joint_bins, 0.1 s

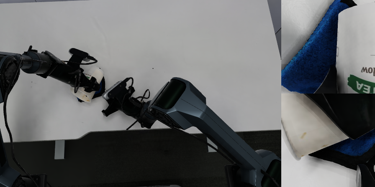R joints 50 156 -70 2 -50 10, 316 97 16, 52 65 -55, 69 -71 -18, 17. L joints -10 133 -64 -53 26 68, 348 159 50, 3 -39 -92, -49 -81 33, 72. Camera 15 -14 942, 31 -2 -95, -5 -100 0

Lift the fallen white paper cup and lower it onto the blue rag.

128 115 144 124 130 128 91 129 126 128 128 130 128 158
